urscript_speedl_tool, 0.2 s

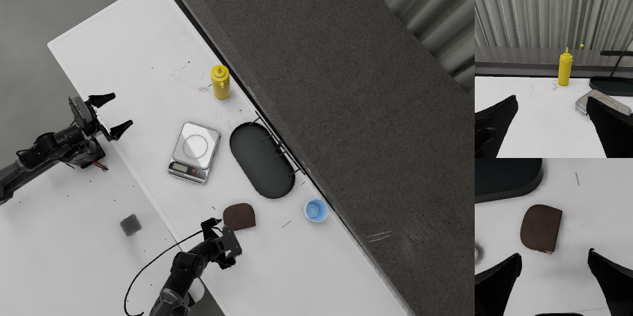R -35 1003 -77, 39 88 26, 45 6 -89, 100. L -366 921 316, 82 17 55, 56 0 -83, 100. Camera 1096, 0 98 17, 100 0 0

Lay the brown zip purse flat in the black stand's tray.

speedl(in_tool([0.015, -0.042, 0.036, -0.16, -0.02, 0.15]), a=5) # right
rq_move(0) # right
speedl(in_tool([0.000, 0.000, 0.000, 0.00, 0.00, 0.00]), a=5) # left
rq_move(0) # left
